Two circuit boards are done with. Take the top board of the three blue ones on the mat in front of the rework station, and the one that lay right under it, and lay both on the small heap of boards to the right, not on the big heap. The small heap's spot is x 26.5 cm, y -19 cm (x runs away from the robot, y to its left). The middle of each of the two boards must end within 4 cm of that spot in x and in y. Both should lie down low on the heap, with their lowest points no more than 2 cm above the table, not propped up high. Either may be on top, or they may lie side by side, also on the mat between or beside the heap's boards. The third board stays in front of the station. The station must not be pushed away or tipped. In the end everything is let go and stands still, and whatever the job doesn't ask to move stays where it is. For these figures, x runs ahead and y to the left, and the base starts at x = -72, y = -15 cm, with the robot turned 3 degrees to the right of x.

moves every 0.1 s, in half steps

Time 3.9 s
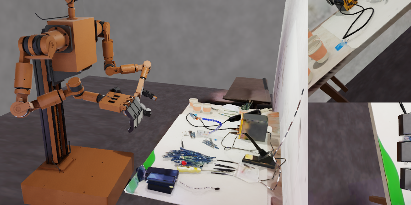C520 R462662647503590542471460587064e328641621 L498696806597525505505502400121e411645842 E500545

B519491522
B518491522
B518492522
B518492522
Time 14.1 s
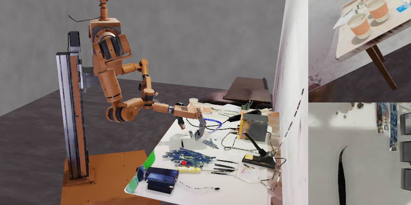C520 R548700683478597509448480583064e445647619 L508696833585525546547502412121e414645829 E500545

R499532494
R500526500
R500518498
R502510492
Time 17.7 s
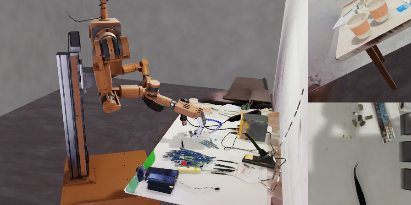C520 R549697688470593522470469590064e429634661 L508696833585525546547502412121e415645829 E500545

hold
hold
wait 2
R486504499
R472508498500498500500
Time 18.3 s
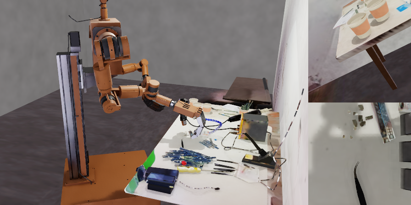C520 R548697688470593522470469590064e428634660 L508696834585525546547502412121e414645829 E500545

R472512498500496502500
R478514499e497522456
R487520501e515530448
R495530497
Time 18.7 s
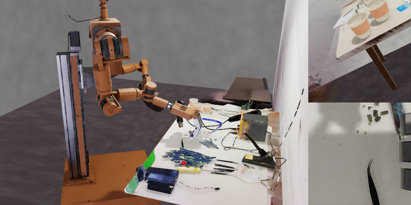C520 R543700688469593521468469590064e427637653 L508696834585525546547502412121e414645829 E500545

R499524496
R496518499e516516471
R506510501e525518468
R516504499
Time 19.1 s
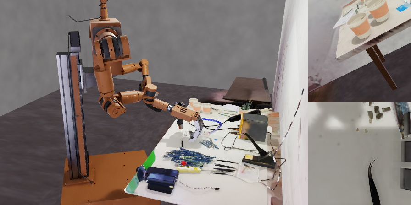C520 R544703688469593521469470590063e431640648 L508696834585525546547502412121e414645829 E500545

R515502495
R510500492
R506500479500498500500e511512466
R503500468e510516453
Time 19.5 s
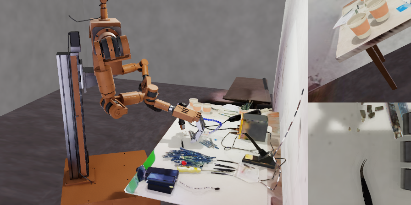C520 R547703686470593522467468589064e433642644 L508696834585525546547502412121e414645829 E500545

R503502458498500502500
R502502453496500501500
R502502462
R500502469
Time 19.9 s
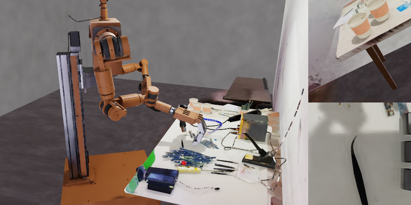C520 R547703679470593520467470589064e433643639 L508696834585525546547502412121e414645829 E500545

R499488484e504504478
R499474494e505504485
R495472513497484493500
R490472527497468485500
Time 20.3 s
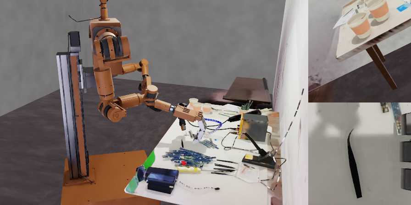C520 R547699678471594516460473587064e432644633 L508696834585525546547502412121e414645829 E500545

R488486528495466485500
R491496523495470485500
R496498511498482491500
R498500500498494498500
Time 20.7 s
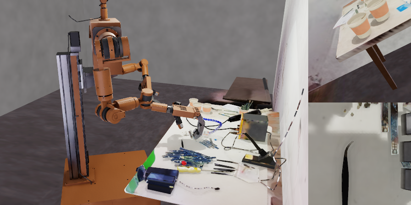C520 R545698682476597510443478579064e430645624 L508696834585525546547502412121e414645829 E500545

hold
hold
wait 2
R503510495498494502500
R506522489496488501500
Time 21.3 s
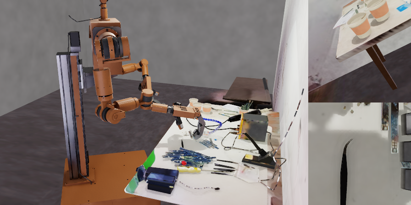C520 R545699681476597508441479578064e431645622 L508696834585525546547502412121e414645829 E500545

R504528493498492500500
R501530496
R500524498
R500518498
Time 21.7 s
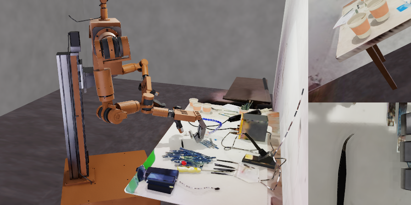C520 R546704680476597507439480577064e433646621 L508696834585525546547502412121e414645829 E500545

R501510496500506500500
R504502491500514500500
R505500475498516500500
R504502462498516502500
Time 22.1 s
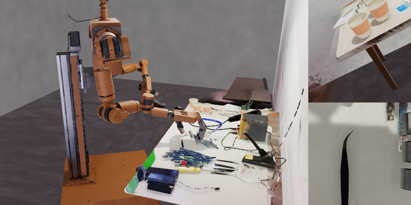C520 R547705678477597509446479581064e433645620 L508696834585525546547502412121e414645829 E500545

R499502438500496502500
R494502423500478500500
R498502410500456500500
R506502403498442500500
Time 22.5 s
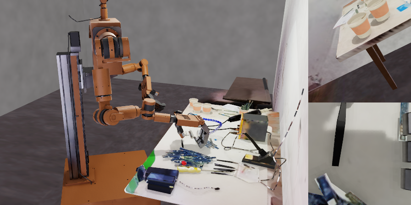C520 R547705663476597505429478567064e433642601 L508696834585525546547502412121e414645829 E500545

R521502408498436500500
R528502432496446499500
R522504445492464498500
R526504452493468496500e614432393
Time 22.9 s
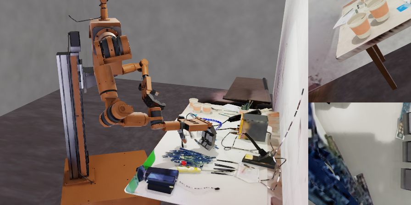C520 R550705652474597499412477542064e444634576 L508696834585525546547502412121e414645829 E500545

R525500466495478497500e588448429
R536500456493474496500
R528500473498476500500
R528500471493480494500
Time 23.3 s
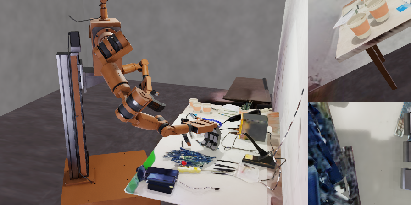C520 R556705645476597493406479525064e464621563 L508696833585525546547502412121e414645829 E500545

R517484487496490497500
R505472495
R500458498e478494487
R500448500e475492484
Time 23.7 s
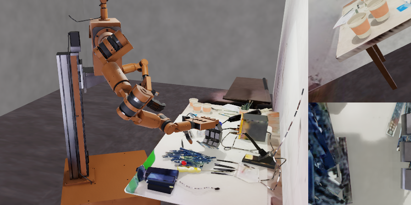C520 R557700644477597490405480522064e466619560 L508696834585525546547502412121e414645829 E500545

R500470498
R498492498
hold
hold
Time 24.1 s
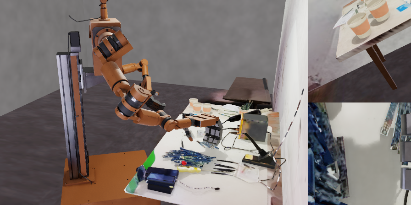C520 R557696644478597490405480522064e464618559 L508696834585525546547502412121e414645829 E500545

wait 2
R488508520500520500500
R482508545500530498500
R469516532505530505500e354606631
R464524523505538507500e339598705
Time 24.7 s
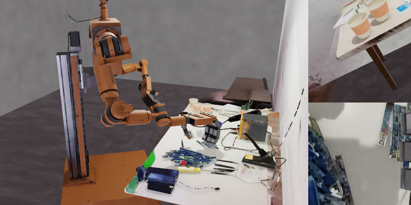C520 R556697649478597494410482539064e443635579 L508696834585525546547502412121e414645829 E500545

R468528536502544502500
R473532531504528503500
R489532514502508502500e494502517
R500524500
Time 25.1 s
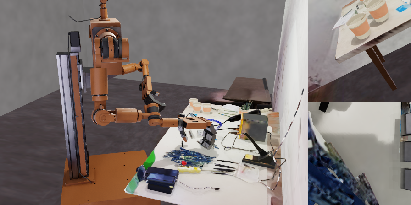C520 R551704653475597499418479554064e429642603 L508696833585525546546502411121e415645829 E500545

R503518495
R500510488500492500500e530488433
R502504480500484500500e549476389
R508500473502478500500
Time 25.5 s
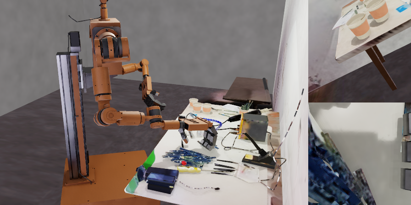C520 R552705651476597498414480547064e437639589 L508696833585525546546502411121e415645829 E500545

R517500467498472500500
R518502469496480499500
R521502478496488497500
R512486492498494498500
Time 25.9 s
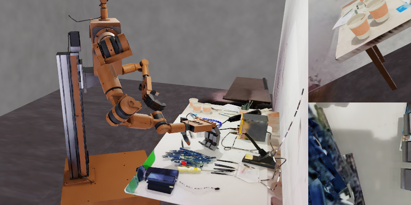C520 R555705647477597494409480535064e452630570 L508696833585525546547502412121e415645829 E500545

R505470497e485500501
R498460500
R498452500
R498470500
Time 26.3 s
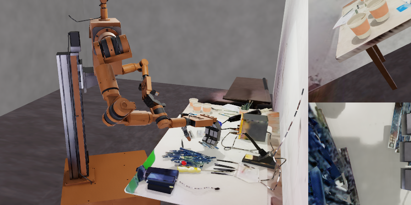C520 R556697647478597493408481535064e448631571 L508696833585525546547502412121e414645829 E500545

R498492502
hold
hold
hold
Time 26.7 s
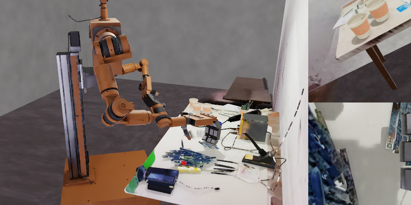C520 R555696647477597494408481535064e446632574 L508696833585525546547502412121e414645829 E500545

R498482502502504502540
R495464503504510503540
R483436505512518502524
R473418501514524503511e397540644
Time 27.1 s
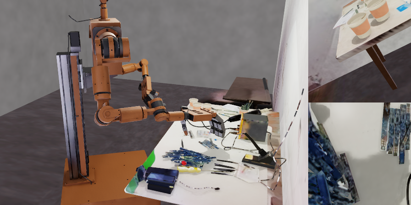C520 R554686648475597501412477542113e433638589 L508696834585525546547502412121e414645829 E500545

R462410496512526502500
R452414494511526504500
R454436494509520504500
R465456493505516503500
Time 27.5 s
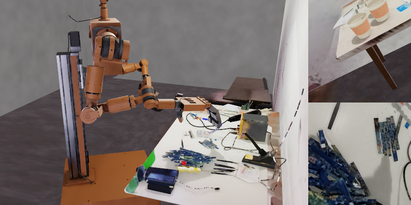C520 R545670647475596513420472553114e417640613 L508696834585525546547502412121e414645829 E500545

R482478496502508500500
R494496501e493498503
hold
hold
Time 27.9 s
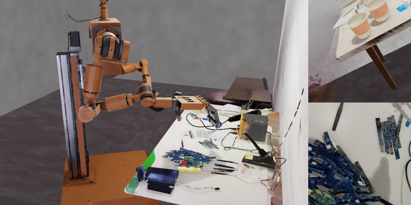C520 R544668647475596513421472555114e414639617 L508696834585525546547502412121e414645829 E500545

hold
hold
hold
hold
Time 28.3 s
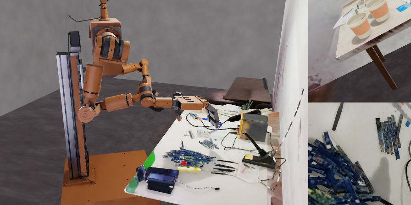C520 R544668647475596513421472555114e414639617 L508696834585525546547502412121e414645829 E500545

hold
hold
hold
hold
